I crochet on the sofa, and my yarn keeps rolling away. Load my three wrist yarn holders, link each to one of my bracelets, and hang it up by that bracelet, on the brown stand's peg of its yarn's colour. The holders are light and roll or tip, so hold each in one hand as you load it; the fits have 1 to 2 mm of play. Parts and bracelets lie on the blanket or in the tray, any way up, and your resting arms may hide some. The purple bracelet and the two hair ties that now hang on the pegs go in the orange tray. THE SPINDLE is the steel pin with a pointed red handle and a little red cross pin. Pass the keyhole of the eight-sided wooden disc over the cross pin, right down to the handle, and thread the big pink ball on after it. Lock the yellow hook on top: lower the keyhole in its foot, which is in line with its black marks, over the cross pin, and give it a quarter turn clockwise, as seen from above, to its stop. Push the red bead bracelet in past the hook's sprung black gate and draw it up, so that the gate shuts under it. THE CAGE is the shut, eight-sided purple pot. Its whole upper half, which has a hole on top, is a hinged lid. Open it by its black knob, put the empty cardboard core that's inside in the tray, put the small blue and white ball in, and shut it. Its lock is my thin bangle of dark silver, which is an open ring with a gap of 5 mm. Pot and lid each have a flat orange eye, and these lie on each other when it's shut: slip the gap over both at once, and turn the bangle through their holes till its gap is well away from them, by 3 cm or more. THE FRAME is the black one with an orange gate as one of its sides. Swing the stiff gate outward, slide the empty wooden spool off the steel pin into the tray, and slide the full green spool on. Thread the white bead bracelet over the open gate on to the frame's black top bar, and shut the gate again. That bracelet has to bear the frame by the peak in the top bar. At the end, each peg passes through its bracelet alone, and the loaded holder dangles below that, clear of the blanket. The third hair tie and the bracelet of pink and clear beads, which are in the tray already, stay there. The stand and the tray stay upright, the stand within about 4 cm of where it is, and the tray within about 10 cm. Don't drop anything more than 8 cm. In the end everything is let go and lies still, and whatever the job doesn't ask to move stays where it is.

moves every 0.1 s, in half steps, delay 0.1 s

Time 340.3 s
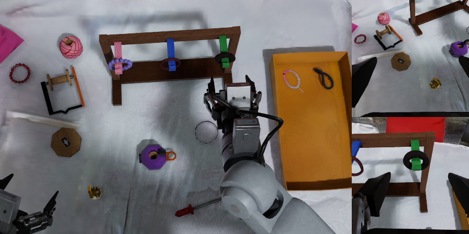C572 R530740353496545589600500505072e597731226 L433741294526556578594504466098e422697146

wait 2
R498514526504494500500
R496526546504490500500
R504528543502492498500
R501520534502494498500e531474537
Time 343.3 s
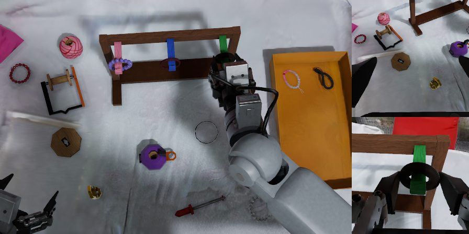C572 R529749369487541590599500514048e604723239 L433741294526556578594504466098e422697146

R498500500500500500494
R496498500500500500494
R496498500500500500494
R500500500500500500494
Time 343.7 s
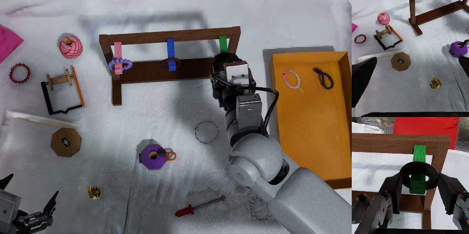C572 R529749369487542590599500514041e604723239 L433741294526556578594504466098e422697146

R498500500500500500494
R498500500500500500495
R498500500500500500495
R498500500500500500507
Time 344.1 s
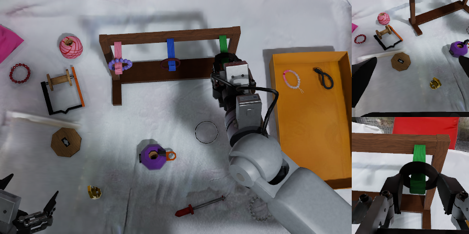C572 R529749369487542590599500514039e604723239 L433741294526556578594504466098e422697146

hold
hold
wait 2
R501496492486506499500
R501492484474514498500
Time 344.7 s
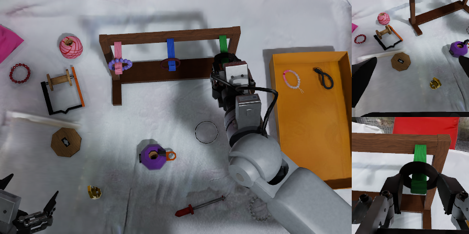C572 R529749369487542590599500514039e604723239 L433741294526556578594504466098e422697146

R495488486468512499500
R495490490466504499500e477484554
R497490494466502499500e511450579
R500492496468500495500
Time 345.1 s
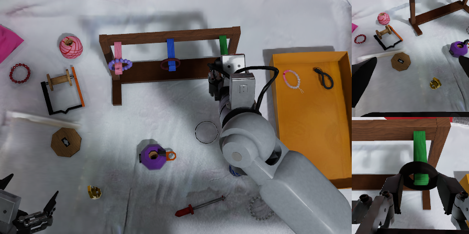C572 R529749365495565576600501506039e598722248 L433741294526556578594504466098e422697146

R502494496466498495500
R504494494466500497500e526404591
R504494496466500495500
R506494499466500493500
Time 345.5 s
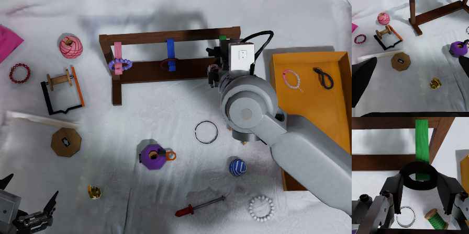C572 R528749363495580560600501506039e602708263 L433741294526556578594504466098e422697146

R504488500480500496500e510426551
R504480500e518444528
R503482486
R502478478
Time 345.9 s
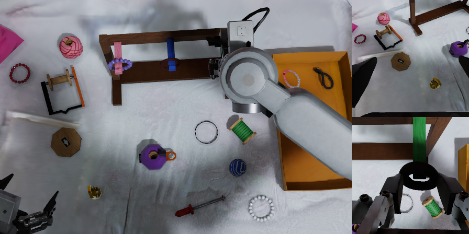C572 R529747362498588547600499506039e604693274 L433741294526556578594504466098e422697146

R500482474e526464504
R498484478e527454508
R501488484
R497492484
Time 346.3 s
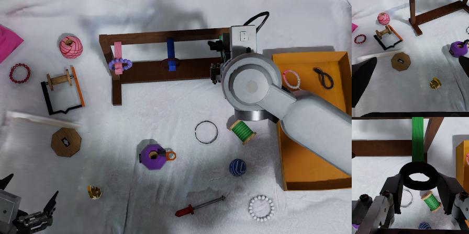C572 R530743358498588547600499506039e608687275 L433741294526556578594504466098e422697146

R499494484e518464506
R499492484e519452510
R503490488
R499496490
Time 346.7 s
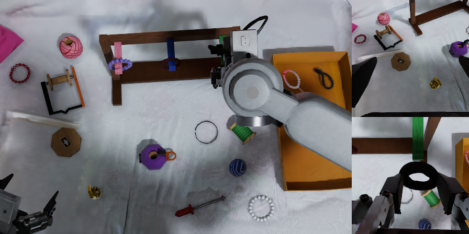C572 R530742355498588547600499506039e611682276 L433741294526556578594504466098e422697146

R499500494e504488502
Re504488502
hold
hold
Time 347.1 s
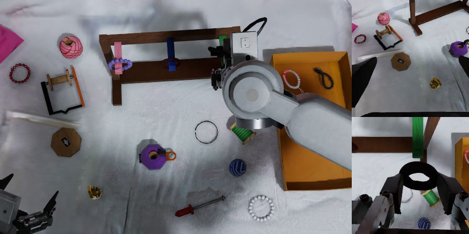C572 R530742354498588547600499507039e612680276 L433741294526556578594504466098e422697146

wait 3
R530526476494496503500
R560554455488490505500
R581572443484490505500
R575570440483490507500e571472442
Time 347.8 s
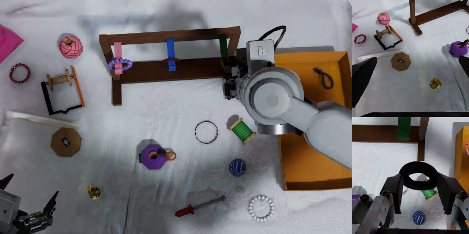C572 R535747350494590543599502510039e618680271 L433741294526556578594504466098e422697146

R577570440484490505500e565462443
R583566443484490503500
R579568440484488505500
R579570440484490505500
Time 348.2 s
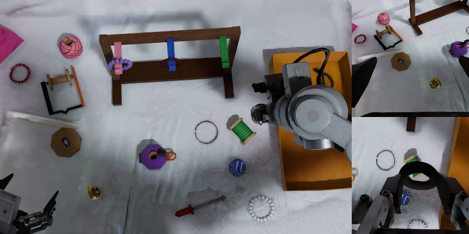C572 R552762337485594530598510519039e632674258 L433741294526556578594504466098e422697146

R583572441484490503500
R585570445484490503500e525430484
R589572443484490503500
R593572446484490503500
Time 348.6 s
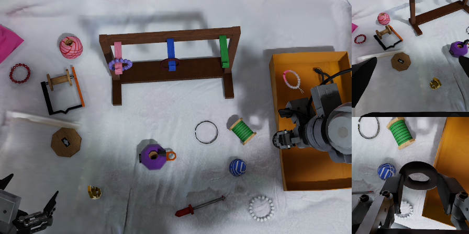C572 R565775325478596518595517526039e638665252 L433741294526556578594504466098e422697146

R587572445484492503500e506474495
R582570453486492501500
R553572470490496499500
R527574488
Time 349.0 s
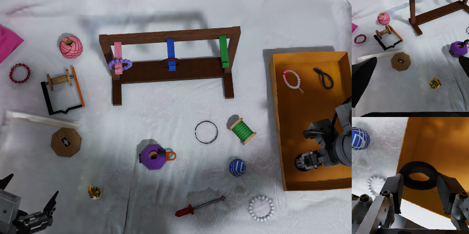C572 R580789315474596507593522530039e640661251 L433741294526556578594504466098e422697146

R506566497
R508556499e477504538
R506542499e477494536
R508532499
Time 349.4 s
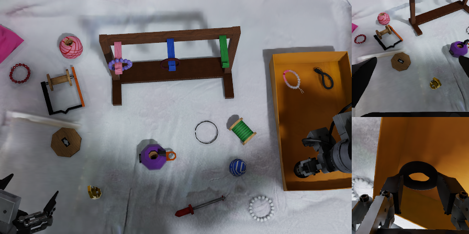C572 R581801314474596506593523530039e636664255 L433741294526556578594504466098e422697146

R508518501
R504508500
R502502500500500500514
R500502500500500500514
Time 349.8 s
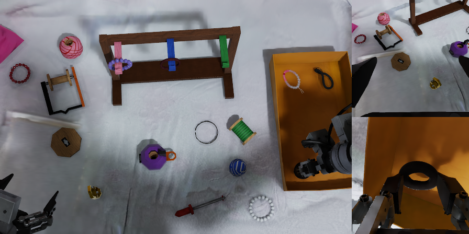C572 R582804314475597506593523530040e635664258 L433741294526556578594504466098e422697146

R502502500500500500511
hold
hold
hold
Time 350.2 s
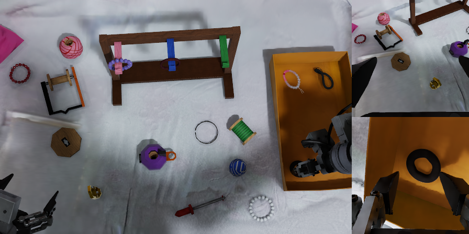C572 R582803314474596506593523530052e635664258 L433741294526556578594504466098e422697146

hold
hold
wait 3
R500470500
R500442500
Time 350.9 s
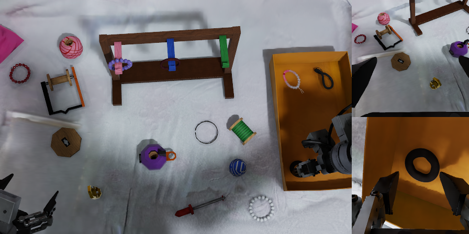C572 R582803314475597505593523530052e635663257 L433741294526556578594504466098e422697146

R489410507504500500515
R477394508506500501515e522440472
R438408525520502504510e513452483
R411432537530504503500
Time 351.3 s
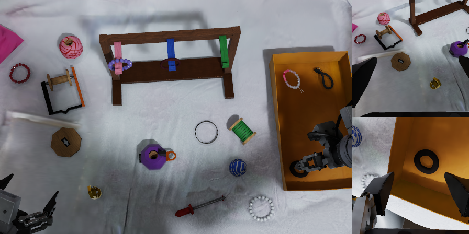C572 R580787316475596511593521529065e639656253 L433741294526556578594504466098e422697146

R391448527530504503500
R389446533534504503500
R387446535534504505500
R389450531532506505500
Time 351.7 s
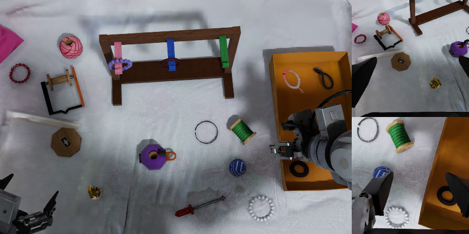C572 R564776325476592532595515529066e639654253 L433741294526556578594504466098e422697146

R391448533532506503500
R389448531532504503500e467546539
R391448533534504503500e460556543
R391450533534506505500
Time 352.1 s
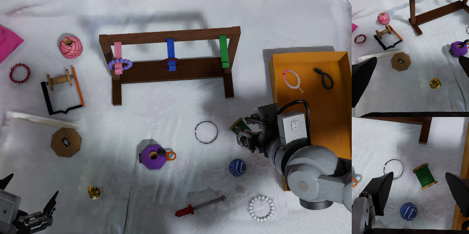C572 R542765334478579557596508526066e631660263 L433741294526556578594504466098e422697146

R391450535532504505500
R393450535532504503500
R400452538532506503500e421560552
R405456536530506503500e418564543
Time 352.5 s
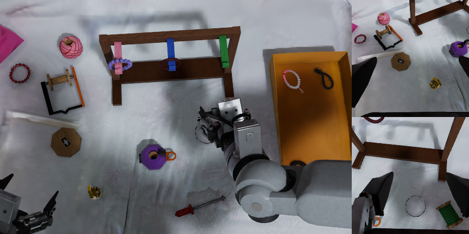C572 R523755342479564574597504524066e620668273 L433741294526556578594504466098e422697146

R419462533526508502500
R425464532524506502500
R444474525520504502500
R460480519514504499500e457532510
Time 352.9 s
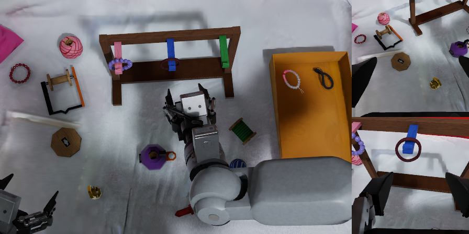C572 R504745349481546587598501520066e603678282 L433741294526556578594504466098e422697146

R483492511506504499500e480522502
R494498503
hold
hold
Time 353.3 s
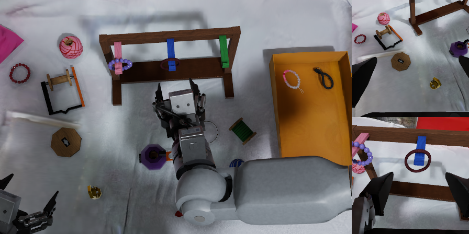C572 R500744351483542589598500519066e598682283 L433741294526556578594504466098e422697146

hold
R494512526498508504500
R490522545495514508500
R492520544496514506500
R497516538496512504500
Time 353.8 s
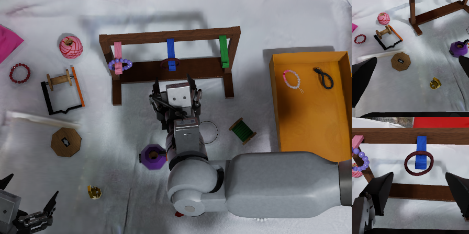C572 R499746356487544589599503513066e594684284 L433741294526556578594504466098e422697146

R495516534496510504500e482528494
R497514530498508504500e487528493
R498514522498506504500
R496508518
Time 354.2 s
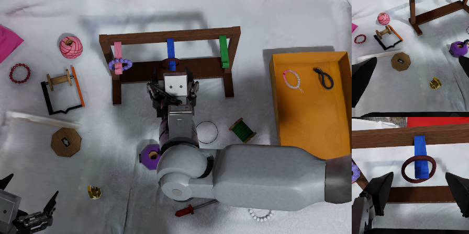C572 R498749362492546589600506506066e590688283 L433741294526556578594504466098e422697146

R499506514
R499508512
R499508512
R499508514e495516494
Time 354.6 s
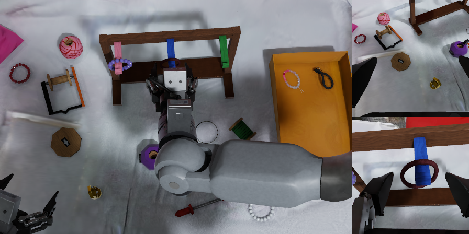C572 R498751365492546589600507506066e589689283 L433741294526556578594504466098e422697146

R499508512e497518492
R499506506500502502460
R500500502500502500460
R498498500500500500460
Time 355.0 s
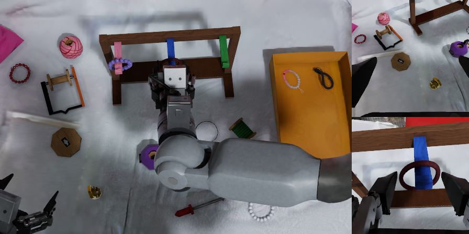C572 R498752367493546588600507505051e589691283 L433741294526556578594504466098e422697146

R500500500500500500460
R500500500500500500460
R500500500500500500460
hold
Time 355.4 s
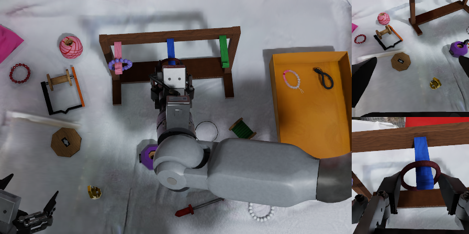C572 R498752366493546588600507505045e589691283 L433741294526556578594504466098e422697146

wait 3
R504484496506498501490
R507468491514494501490
R506472474510496501490
R503484460
R499488446e517518483
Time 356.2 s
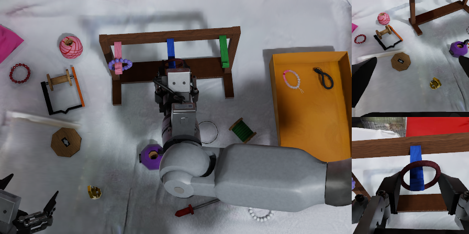C572 R500747364491541591600507506045e592691281 L433741294526556578594504466098e422697146

R501492436e522526478
R531502424487488493490
R559502421477478486490
R589496439477478484490
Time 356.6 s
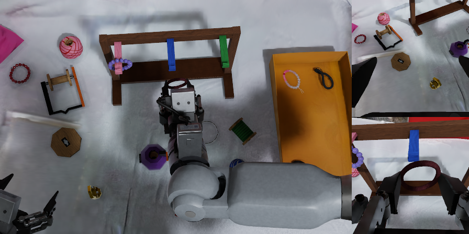C572 R504747351489546588599503511045e600691277 L433741294526556578594504466098e422697146

R593498450477476486490e620448440
R605502465475478484490e617446426
R609502471475480486490
R608500481477480486490
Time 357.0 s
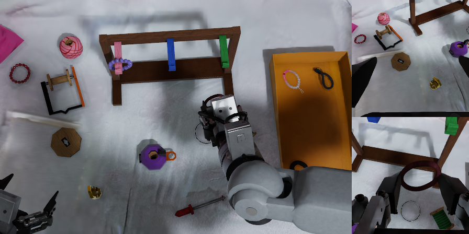C572 R525749342482564575596495528045e624680265 L433741294526556578594504466098e422697146

R612506485477480484490
R613512490477480482490e560446429
R617516494477480482490e548452436
R618518502477482484490
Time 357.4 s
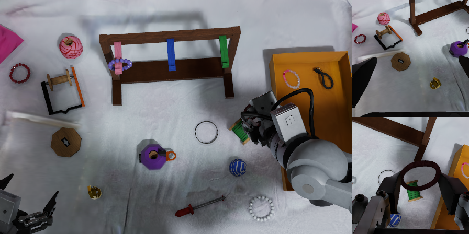C572 R546752337479578559589491544045e638667252 L433741294526556578594504466098e422697146

R620522504477482484490
R620530506475482482490
R622534508475482482490
R619540514478482480490
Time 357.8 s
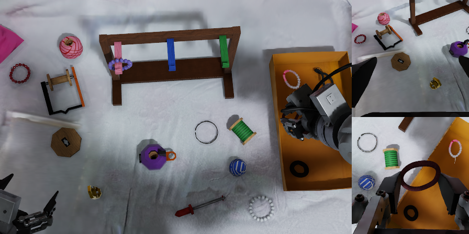C572 R568757337480589541580491559045e642658246 L433741294526556578594504466098e422697146

R621548514476482480490
R613558516476482480490
R612562526476482480490
R594576528475482482490e432484593
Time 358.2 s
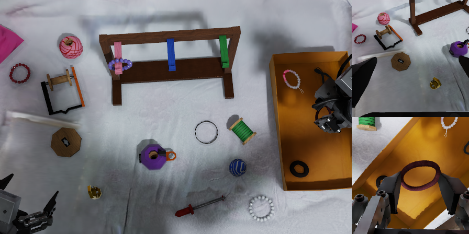C572 R588768339486597522569493573045e637648256 L433741294526556578594504466098e422697146

R585582537478482480490e415500605
R569590536478482480490
R553596537478484480490
R532590525487492487490
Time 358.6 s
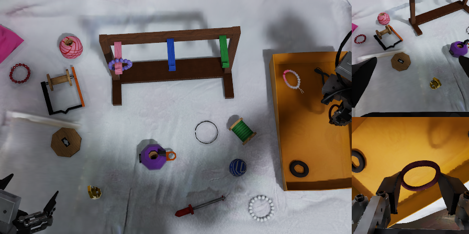C572 R600785345496600504557499582045e622651273 L433741294526556578594504466098e422697146

R521578516497498494490
R514562501
R504552498
R502538502
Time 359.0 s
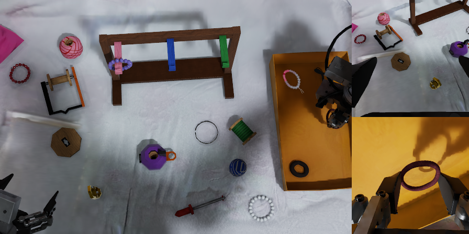C572 R604800347500600500554500584045e611663281 L433741294526556578594504466098e422697146

R502530502
R500514502
hold
R500500502500500500514
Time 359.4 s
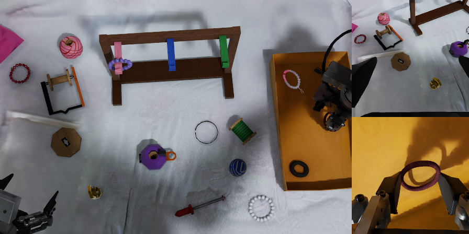C572 R604804347500600499554500584045e609667281 L433741294526556578594504466098e422697146

R500498502500500500514
R500500500500500500512
R498500500
hold
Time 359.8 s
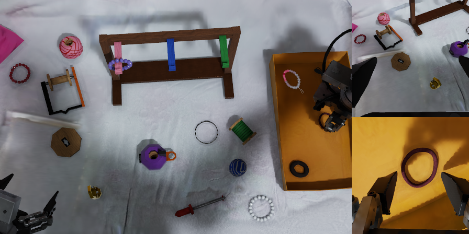C572 R604804347500600500555500584056e609666281 L433741294526556578594504466098e422697146

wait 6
R500470500
R500440500
R492410503504502502521
R482400500504502504521
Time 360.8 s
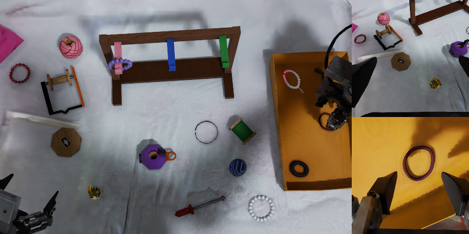C572 R604799347500600500555500584057e611663281 L433741294526556578594504466098e422697146

R436422499511508513515
R396448501518516520500
R372466491518516526500
R370464495520516526500
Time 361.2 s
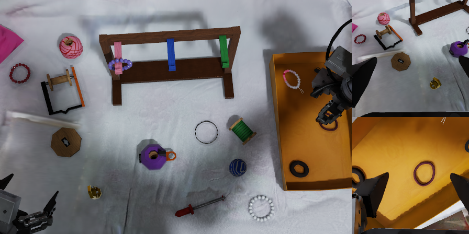C572 R591783348492599510563497578077e621652274 L433741294526556578594504466098e422697146

R376462499520518524500e526494474
R374464493520518524500e518498481
R378462496520516524500
R378464494520516524500
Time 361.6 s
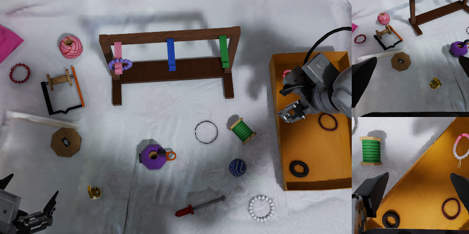C572 R570776349480595525573497569077e626651270 L433741294526556578594504466098e422697146

R376466492520516524500
R374464491518516524500
R378464494518518524500
R376464495520518524500
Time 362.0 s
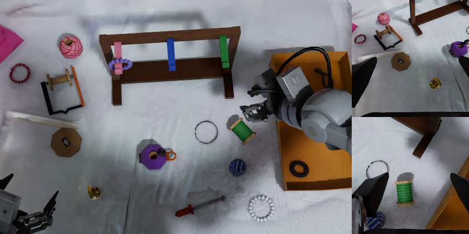C572 R544768350469584545583501556077e627658268 L433741294526556578594504466098e422697146

R376466492520518524500
R376464490520516524500e473568514
R378464492520516524500e463578515
R378466494518518526500
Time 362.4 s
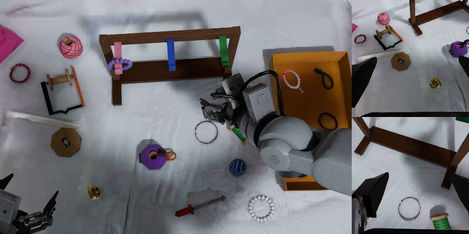C572 R521760351464570562589507545077e622668271 L433741294526556578594504466098e422697146

R378464496518518524500
R382464496520518524500
R384466496520518524500e418586517
R394472497518518522500e413590509
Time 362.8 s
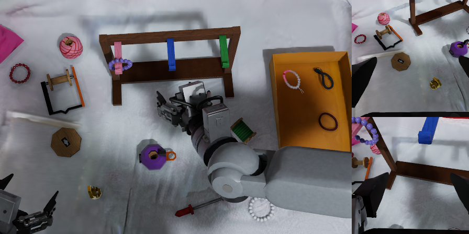C572 R497752351463553576593516534077e608682277 L433741294526556578594504466098e422697146

R406476500514518519500
R417478503513516517500
R437482505511512513500
R454488502509508509500e451542492
